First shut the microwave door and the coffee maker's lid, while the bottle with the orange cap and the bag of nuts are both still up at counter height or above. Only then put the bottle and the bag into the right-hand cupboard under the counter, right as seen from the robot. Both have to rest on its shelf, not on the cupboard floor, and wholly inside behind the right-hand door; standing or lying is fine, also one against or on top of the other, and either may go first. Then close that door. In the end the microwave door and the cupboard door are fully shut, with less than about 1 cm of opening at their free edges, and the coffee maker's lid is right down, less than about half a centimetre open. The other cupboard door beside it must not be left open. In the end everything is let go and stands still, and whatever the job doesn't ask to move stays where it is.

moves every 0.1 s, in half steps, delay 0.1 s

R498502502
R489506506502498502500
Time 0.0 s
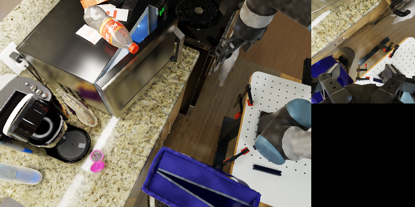C565 R560639354500600503589499545085

R478512513503496507500
R465520518507492509500
R453530525508488512500
R443538527510486512500
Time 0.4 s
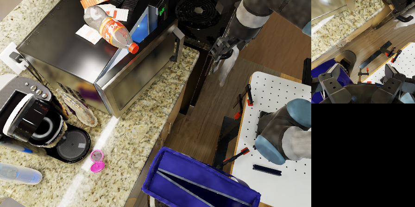C565 R554640358494600507587502549085

R436542530510484516500
R430546529512484516500
R426548528513480518500
R423550526515480519500
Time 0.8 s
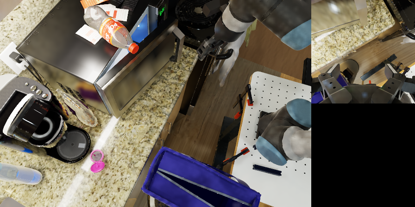C565 R542647364482597514582507558085

R423550524517478521500
R424550518516478523500
R427550512518476523500
R430546507519476521500
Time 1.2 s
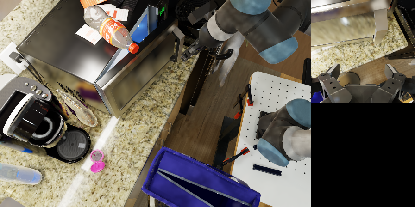C565 R528654368466591521571511569085

R435544501521476522500
R440542494521476522500
R447540489521476522500
R454536484519478519500
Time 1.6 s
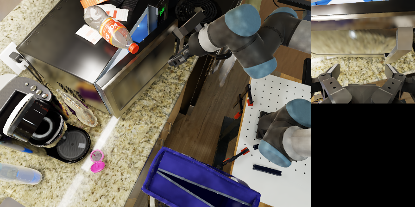C565 R516660369449582527559510580085

R463530480519478517500
R469528477519480517500
R476524474517482517500
R480522474516484515500
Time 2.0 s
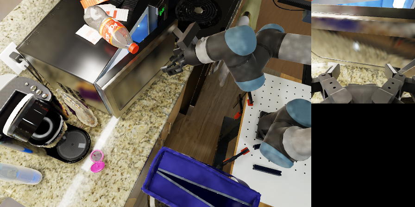C565 R510663366436571530548505588085

R486518473514484512500
R490518476513486510500
R495516479511490508500
R497514481507494505500
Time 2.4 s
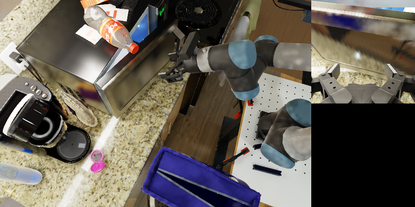C565 R507664362428563530540501592085

R500512486504496503500
R501512492
R503510496
R505510497
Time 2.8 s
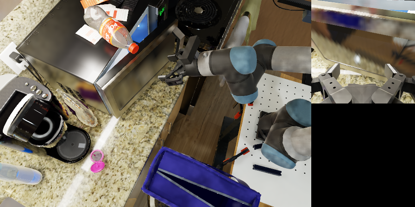C565 R507665361427561531538500592085

R505510497
R505510497
R502506498
hold
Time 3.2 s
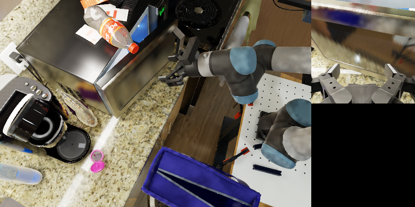C565 R507666360427561530538500592085

hold
hold
R494504511500500500460
R489508520500500500460
R486508524500500500460
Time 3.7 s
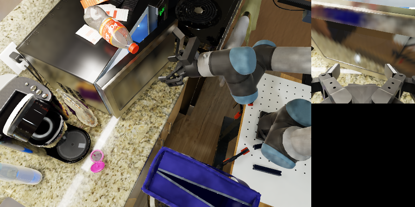C565 R507667362427562530538500592070

R486504524500500500460
R484502526500500500460
R484500524502500500460
R484502524502500502469
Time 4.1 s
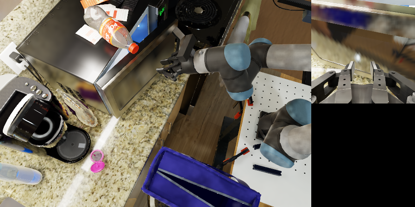C565 R504669366428562530538500592017

R484500526502500502483
R484500526500500502495
R482498521
R483500517
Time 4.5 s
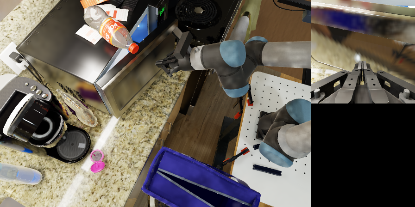C565 R502670369427562530538501592001

R481500517
R483498515
R483496515
R484496513
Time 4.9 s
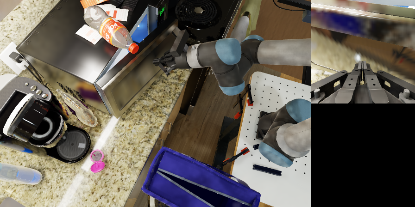C565 R500671372427562530538501592001

R479498515
R477498514
R477498516
R484496512
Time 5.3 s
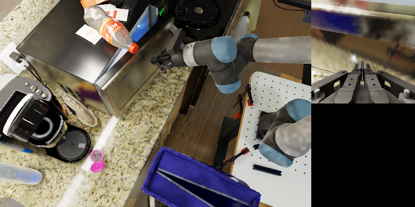C565 R497671374427562530538501592001

R486498510
R486496510
R484498512
R484496512
